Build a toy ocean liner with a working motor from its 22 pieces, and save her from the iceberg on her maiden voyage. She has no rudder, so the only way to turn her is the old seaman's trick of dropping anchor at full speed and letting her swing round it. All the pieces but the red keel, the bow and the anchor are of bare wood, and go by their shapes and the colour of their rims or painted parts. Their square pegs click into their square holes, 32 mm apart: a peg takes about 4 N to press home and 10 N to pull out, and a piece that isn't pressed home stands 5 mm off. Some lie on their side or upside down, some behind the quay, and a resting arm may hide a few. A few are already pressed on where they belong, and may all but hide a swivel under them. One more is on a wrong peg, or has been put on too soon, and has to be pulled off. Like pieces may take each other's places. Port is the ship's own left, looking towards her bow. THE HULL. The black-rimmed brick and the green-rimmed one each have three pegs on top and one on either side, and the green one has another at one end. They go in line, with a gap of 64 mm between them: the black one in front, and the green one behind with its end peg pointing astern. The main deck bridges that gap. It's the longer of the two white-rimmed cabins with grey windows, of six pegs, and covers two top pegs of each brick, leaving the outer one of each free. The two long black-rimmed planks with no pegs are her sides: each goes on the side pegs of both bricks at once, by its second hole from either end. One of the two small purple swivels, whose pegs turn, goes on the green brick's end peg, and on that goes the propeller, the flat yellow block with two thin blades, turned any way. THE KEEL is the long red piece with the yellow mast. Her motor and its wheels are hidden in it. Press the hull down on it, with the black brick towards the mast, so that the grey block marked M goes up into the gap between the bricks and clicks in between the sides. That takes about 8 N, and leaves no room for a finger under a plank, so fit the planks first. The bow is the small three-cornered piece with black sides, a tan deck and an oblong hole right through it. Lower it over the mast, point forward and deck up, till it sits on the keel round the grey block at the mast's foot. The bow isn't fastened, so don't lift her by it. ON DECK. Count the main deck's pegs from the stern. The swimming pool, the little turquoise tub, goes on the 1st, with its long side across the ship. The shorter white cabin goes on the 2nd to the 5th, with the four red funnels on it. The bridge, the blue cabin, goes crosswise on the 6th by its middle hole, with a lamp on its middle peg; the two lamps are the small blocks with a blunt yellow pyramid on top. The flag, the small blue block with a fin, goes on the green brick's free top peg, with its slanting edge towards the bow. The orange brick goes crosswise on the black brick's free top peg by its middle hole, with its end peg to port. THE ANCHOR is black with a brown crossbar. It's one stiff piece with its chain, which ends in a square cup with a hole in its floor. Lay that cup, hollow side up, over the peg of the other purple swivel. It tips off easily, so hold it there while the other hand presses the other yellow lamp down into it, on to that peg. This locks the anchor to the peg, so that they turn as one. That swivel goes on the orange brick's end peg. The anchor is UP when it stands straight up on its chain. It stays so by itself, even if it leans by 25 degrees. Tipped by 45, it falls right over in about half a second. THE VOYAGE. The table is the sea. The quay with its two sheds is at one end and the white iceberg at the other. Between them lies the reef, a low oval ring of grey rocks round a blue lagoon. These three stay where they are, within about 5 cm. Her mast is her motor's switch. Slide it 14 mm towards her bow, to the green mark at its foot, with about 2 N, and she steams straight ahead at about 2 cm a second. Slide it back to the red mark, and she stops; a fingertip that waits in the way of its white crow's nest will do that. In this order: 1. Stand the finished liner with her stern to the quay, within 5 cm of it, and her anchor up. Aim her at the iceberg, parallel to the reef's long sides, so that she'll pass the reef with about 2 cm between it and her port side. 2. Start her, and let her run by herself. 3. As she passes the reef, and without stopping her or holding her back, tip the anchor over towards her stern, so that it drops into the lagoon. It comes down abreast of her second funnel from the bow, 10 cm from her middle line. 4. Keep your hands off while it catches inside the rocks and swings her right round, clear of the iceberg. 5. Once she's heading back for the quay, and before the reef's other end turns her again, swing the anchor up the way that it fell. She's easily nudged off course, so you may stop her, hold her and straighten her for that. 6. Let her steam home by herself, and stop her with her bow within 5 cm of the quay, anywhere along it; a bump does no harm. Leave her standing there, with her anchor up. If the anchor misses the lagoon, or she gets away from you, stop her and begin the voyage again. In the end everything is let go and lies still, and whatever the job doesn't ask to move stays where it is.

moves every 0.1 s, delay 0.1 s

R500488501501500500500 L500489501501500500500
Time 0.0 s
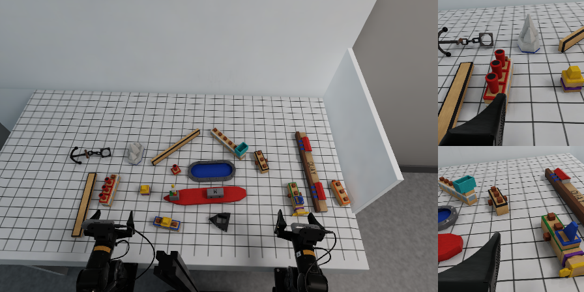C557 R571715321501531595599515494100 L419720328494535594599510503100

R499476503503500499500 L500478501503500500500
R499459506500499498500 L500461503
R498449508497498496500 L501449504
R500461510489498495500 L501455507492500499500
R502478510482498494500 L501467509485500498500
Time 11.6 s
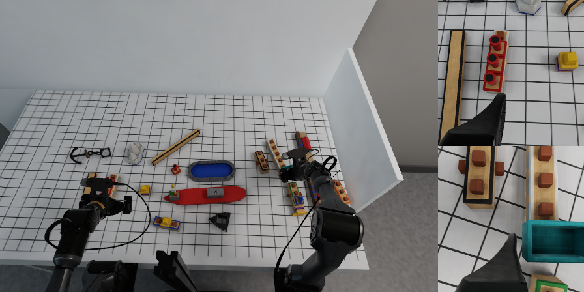C557 R579731369487586549597500526075 L420711335495580559600506500100

R500476493496499500481
R496477504494498500481
R492482520491498500489
R489491530489498499500
R488500530488498499500
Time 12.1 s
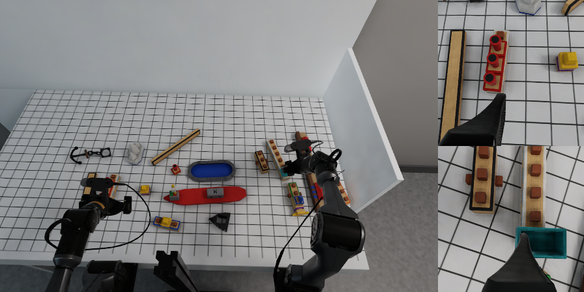C557 R578722375486589544596501528056 L420711335495580559600506500100

R488506529488499498500
R489509527489500497500
R491509524490501496500
R494507515492502496500
R495507511493502497500
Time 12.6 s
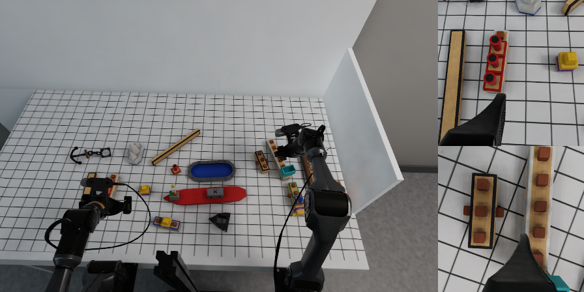C557 R574725387489594532596502529056 L420711335495580559600506500100

R496508509495502497500
R496508509495501497500
R496507507496501497500
R497506505496501498500
R498503503497501498500
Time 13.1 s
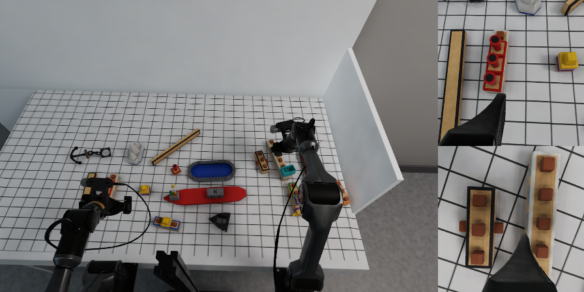C557 R572729392492596527596501527056 L420711335495580559600506500100

R499504502
R499505501
R499506502
R499505502
R499502502
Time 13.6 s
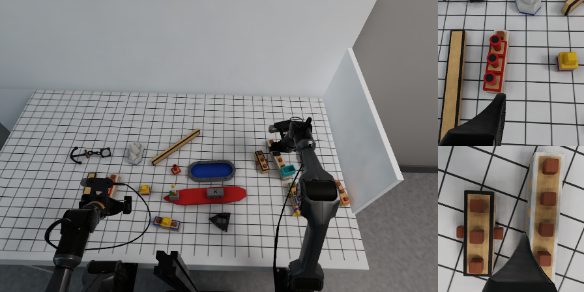C557 R572731393492596525596501527056 L420711335495580559600506500100

hold
R499498501
R500498501
R500498501
R500498500
R500498500
R500498500
R500498501
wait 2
R500498500
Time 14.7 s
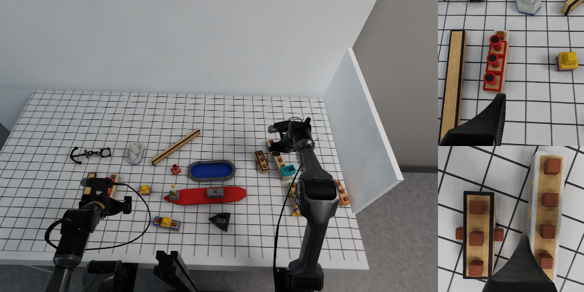C557 R572732393493596525596500527056 L420711335495580559600506500100

hold
R498507502499501499500
R496515504499501498500
R496522506
R496525507
R497524507
R498523506
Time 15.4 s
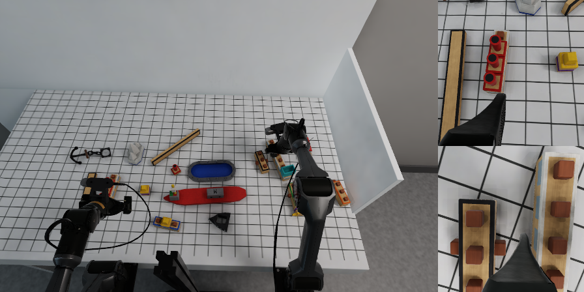C557 R570739395494597525597499526056 L420711335495580559600506500100

R499520504
R499517503
R500511501
R500506499
R500503498500501499463
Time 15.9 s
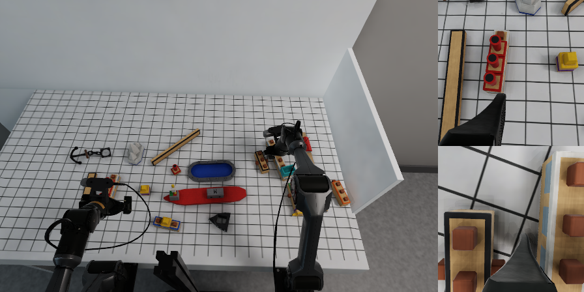C557 R570744397494597525597499526056 L420711335495580559600506500100

R500502498500500499463
R500501499500500500477
R500501499500500500488
R500501498500500500488
R500501499500500500488
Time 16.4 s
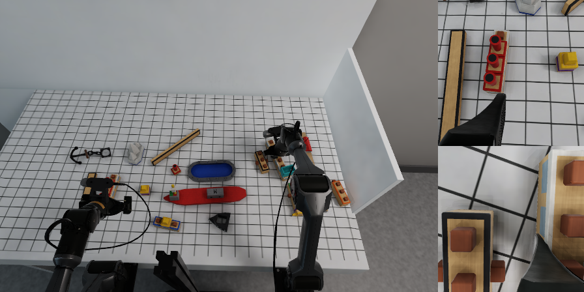C557 R570745396495597525597498526031 L420711335495580559600506500100

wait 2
R500492499
R500483499
R498474497
R497466496
R490463486
R484465476
R483472474
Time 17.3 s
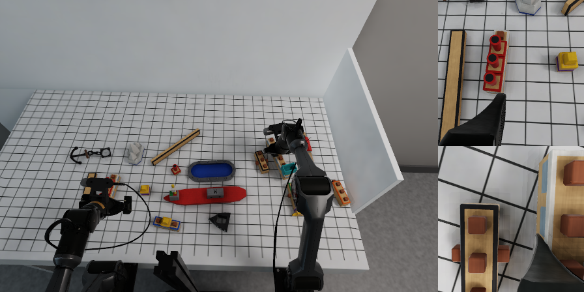C557 R568736393495597525597499525031 L420711335495580559600506500100

R482481469
R483486468
R486488470
R491488481
R493491485
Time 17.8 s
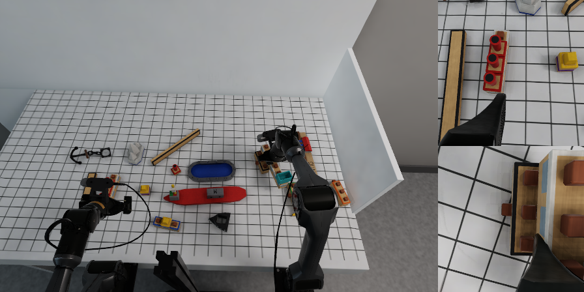C557 R561732381495597523597499526031 L420711335495580559600506500100

R494494487
R495496487
R496495489
R496495491
R497494494
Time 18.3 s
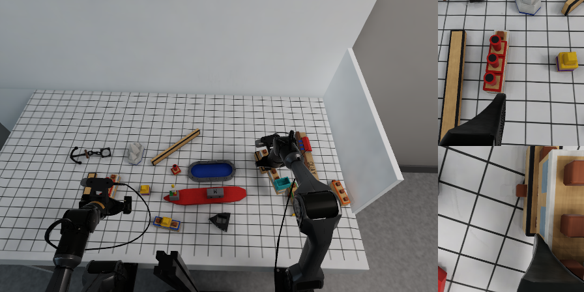C557 R559732375495597523597499526031 L420711335495580559600506500100

R498496496
R498498496
R499500496
R499499497
R499497499
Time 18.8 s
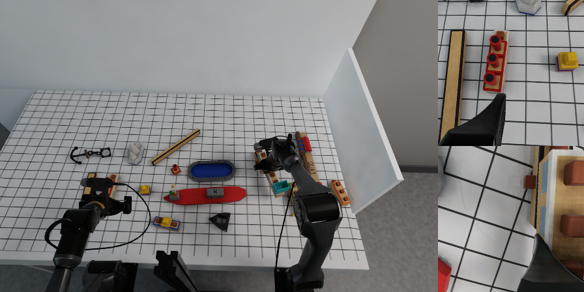C557 R558734373495597523597499526031 L420711335495580559600506500100

R500495501
R500495501
R500494500
R500494500
R500495500
R500494501
R500494501
R501495500
R500494500
R500494500
R500495500
R500494501
R501495502501501500490
R502495503
R502495503
R500494502
R500495502
R501495502
R501495502
R501495502
R501495502
R501495502
R501496501
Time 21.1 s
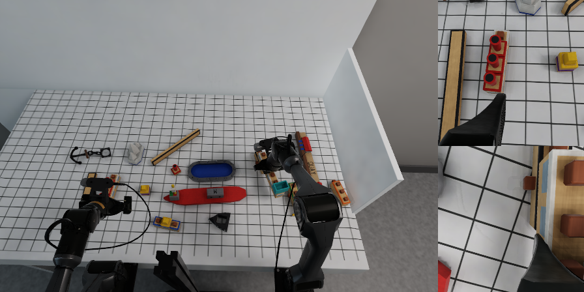C557 R558733374495597525597498525031 L420711335495580559600506500100

R501497500
R501498499
hold
hold
hold
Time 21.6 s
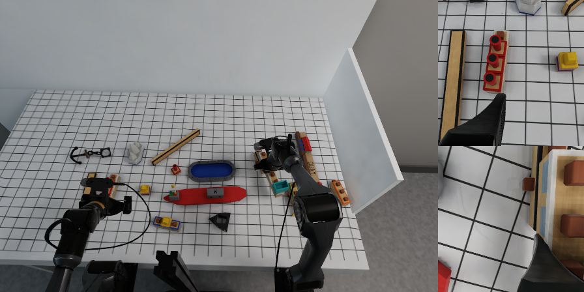C557 R558733374495597525597498525031 L420711335495580559600506500100

hold
R501499500500501500490
R502499500
R502499500
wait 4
R500501501
R500503500
R500504500
R500506500
R500507500
R500508500
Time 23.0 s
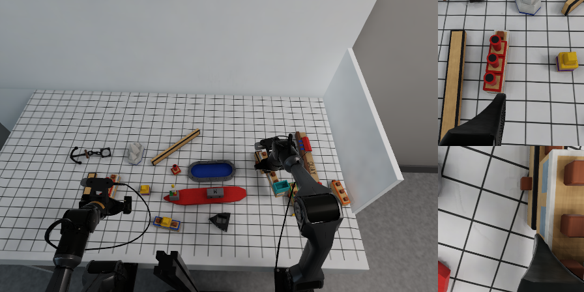C557 R558733374496597525597498524031 L420711335495580559600506500100

R500509500
R500510500
R501518492496501500490
R503526485491501499490
R504532478488500498490
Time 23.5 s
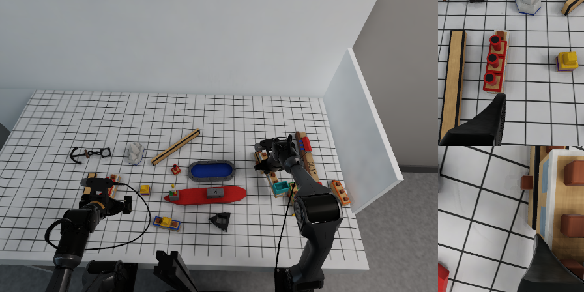C557 R558734373496597524597498524031 L420711335495580559600506500100

R505537472484500498490
R506543465481500497490
R507549458478500497490
R509555450474500496490
R510559444471500495490
R509558445472500496490
R509553447473500496490
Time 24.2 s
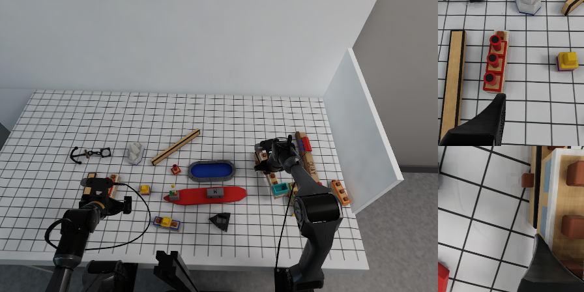C557 R558734373495597524597499524031 L420711335495580559600506500100

R509552447473500496490
R509552447474500496490
R509552447474500496490
R509552447474500496490
R509552447474500496490
R509551448474500496490
R509551448474500496490
R509551448474500496490
R509551448474500496490
R509551448474500496490
R509551448474500496490
R500500500500500500490
hold
R501512493496500499490
R501513493495500499490
R501508492495500499490
R501504492495500499490
R502500492496500499490
R501496494497500500490
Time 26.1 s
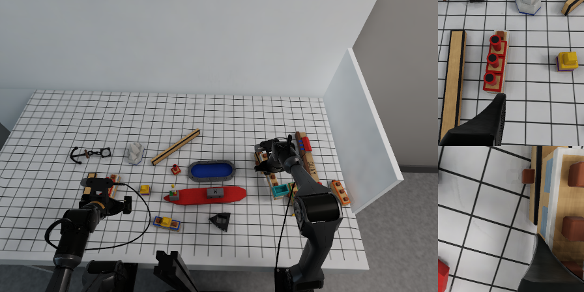C557 R559734372496598521597499524031 L420711335495580559600506500100

R501493495
R500490497
R499488499
R499488499
R499493499
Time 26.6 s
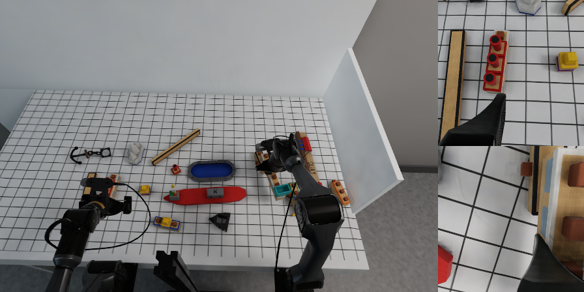C557 R559731371496598520597499523031 L420711335495580559600506500100

R499497499
hold
hold
hold
R498503502498499500490
R498505504
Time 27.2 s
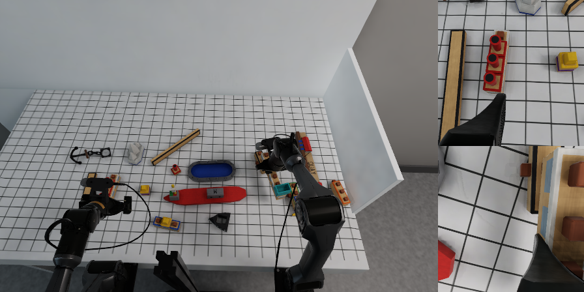C557 R559729371496598519597499523031 L420711335495580559600506500100

R498508505497498500490
R498510502497498500490
R498511502497498500490
R498511503497498500490
R498511504497498500490
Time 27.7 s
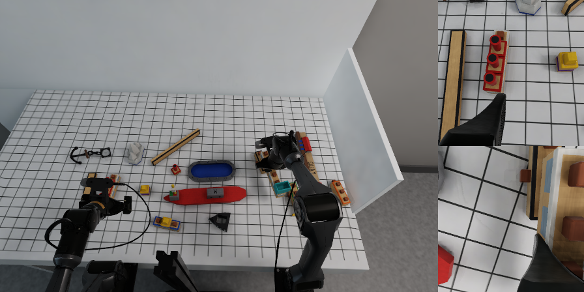C557 R559730373496598518597499525031 L420711335495580559600506500100

R498510502497499500490
R498508500
R498506499
R499506499
R499506499
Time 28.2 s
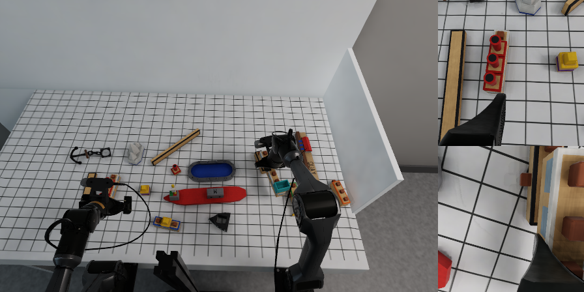C557 R559731374497598517597499525031 L420711335495580559600506500100

R498506498
R499506498
R499506498
R498506498
R499506498
R499506498
R498506499
R498506498
R498509498
R498512498497499500490
R497513498497499500490
R497512498
R497509498
R497507498
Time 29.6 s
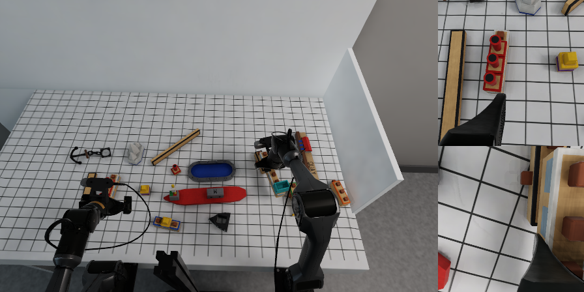C557 R559733373497599516597499525031 L420711335495580559600506500100

R497507498
R497507498
R497507498
R497507498
R497507498
R498505499
R499503500
R499502500
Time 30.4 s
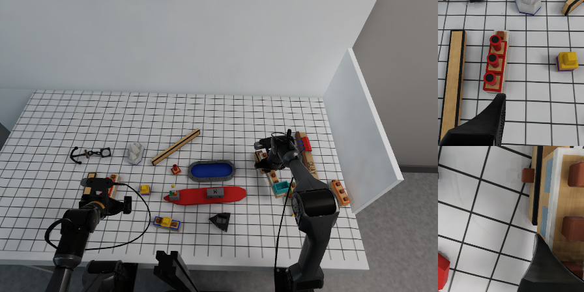C557 R559734373497599515597500526031 L420711335495580559600506500100

R499502500
R499502500
R499502500
R499502500
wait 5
R500503499
R500504499
R500505499
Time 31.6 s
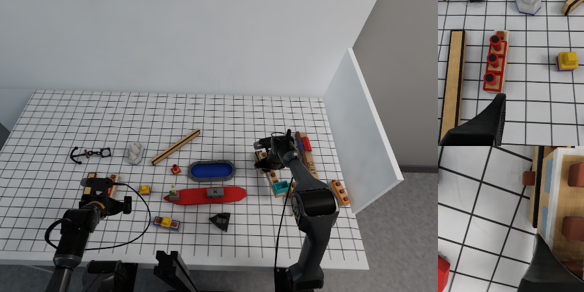C557 R558735373496599515597500526031 L420711335495580559600506500100

R501505499
R501503500
R500505500
R501512493497500500490
R503520486493500499490
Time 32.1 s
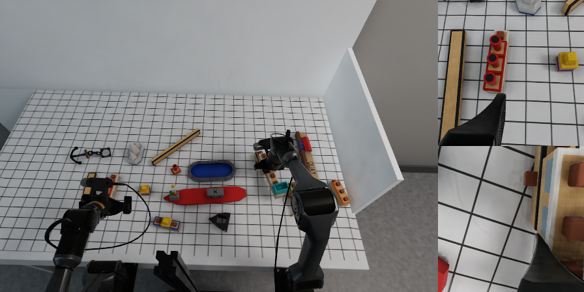C557 R558735373496599515597500526031 L420711335495580559600506500100

R504526479489500498490
R505531472486500498490
R506536467483500497490
R507539461480500497490
R508542456477500496490
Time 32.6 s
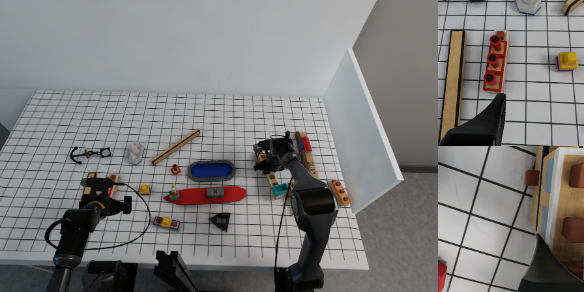C557 R558737373496599515597500526031 L420711335495580559600506500100

R509547449474500496490
R509546450475500496490
R508542451476500496490
R509542451476500496490
R509542451476500496490
R507536459480500497490
R506530467483500497490
R504522475488500498490
R504516481491500499490
R503515485492500499490
R503515485492500499490
R502512488494500499490
R502509490495500499490
R502507493496500499490
R501505495497500500490
R501503496498500500490
R501501498499500500490
R500499500500500500490
R500497501501500500490
R500497501
R500498501
R500498501
R500498501
R500497501
R501498501
R500498501
R500498501
R500498501
R500498501
R500498501
R500498501
R500498500
R500498501
R500488501
R500479501
R505470499
R509464497501501500490
R520466491501503500490
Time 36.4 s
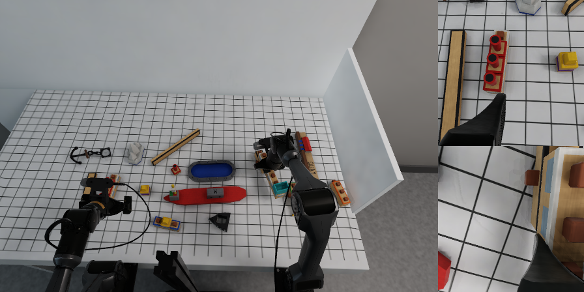C557 R558732372497599513596500527031 L420711335495580559600506500100

R531469487502505500490
R536474484502505500490
R538480479501505500490
R536485476500505500490
R533487475500505500490
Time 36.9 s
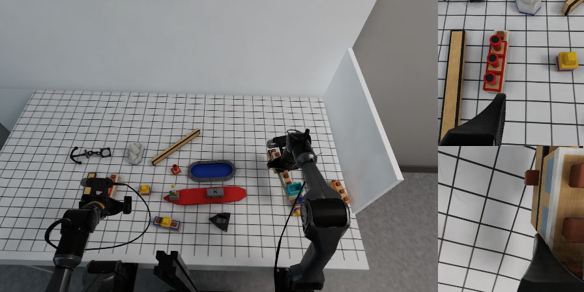C557 R571724366497599513598500520031 L420711335495580559600506500100

R524489481501504500490
R519492484501503500490
R516494486501503500490
R515496487501503500490
R513495489502503500490
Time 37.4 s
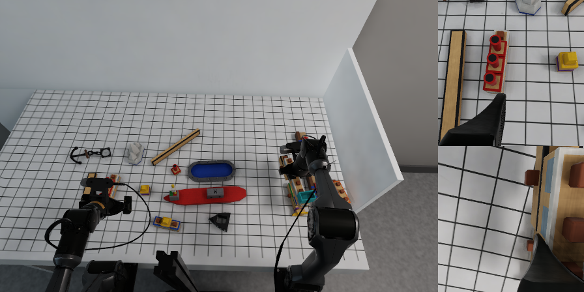C557 R579723358498599511599500515031 L420711335495580559600506500100

R511495491
R509495494503501500490
R507497497503501500490
R507499498503501500490
R506500497503501500490
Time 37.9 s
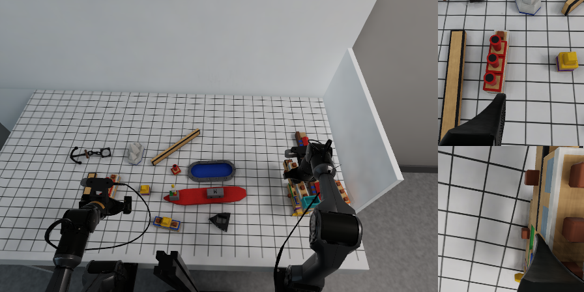C557 R582723355498599510599501514031 L420711335495580559600506500100

R506500498503501499490
R505498499503501499490
R504496501503501499490
R504495502503501500490
R503494502503501500490
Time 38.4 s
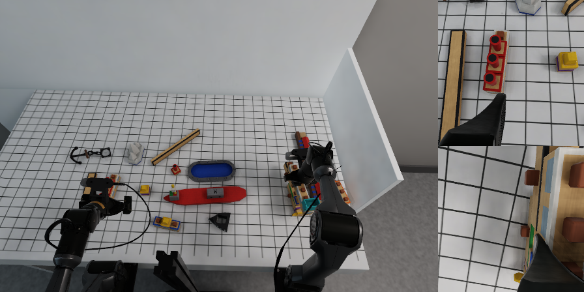C557 R582725354498599510599501513031 L420711335495580559600506500100

R503494502503501499490
R503494502503501499490
R503494502503501499490
R502494502503501500490
R502494502503501500490
R502494502503501500490
R503494502503501499490
R503494502503501499490
R503494502503501499490
R502489511505501499490
R502484519506500499490
R501481532507500499490
R499483540506500499490
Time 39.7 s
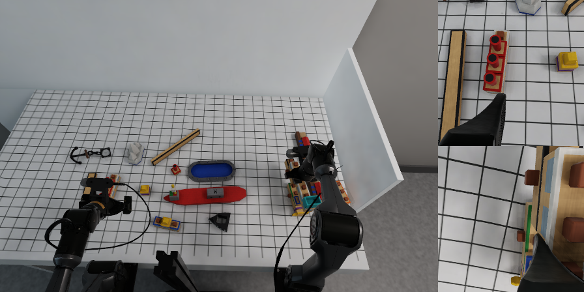C557 R583721359499599516599499513031 L420711335495580559600506500100

R498490534503501500490
R496503530
R495513525499501500490
R495517523498500500490
R497512516
